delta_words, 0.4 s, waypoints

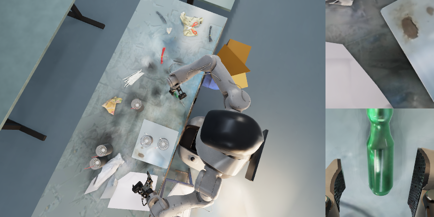R 98 1396 371, 10 98 -15, -84 0 -54, 56. L -170 1182 -315, -57 59 57, 72 3 69, 121. Camera 1424, -1 99 16, 100 1 0

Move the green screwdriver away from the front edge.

R down 17 tipaway 0
